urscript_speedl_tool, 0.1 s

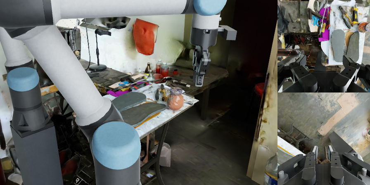R 181 294 774, -4 100 -1, 0 -1 -100, 26. L -125 157 1304, 0 100 0, 74 0 -67, 85. Camera 596, 0 40 92, 100 0 0

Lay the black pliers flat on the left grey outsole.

speedl(in_tool([0.004, -0.003, 0.000, 0.00, 0.00, 0.00]), a=5) # right
rq_move(176) # right
speedl(in_tool([0.000, 0.000, 0.000, 0.00, 0.00, 0.00]), a=5) # left
rq_move(0) # left
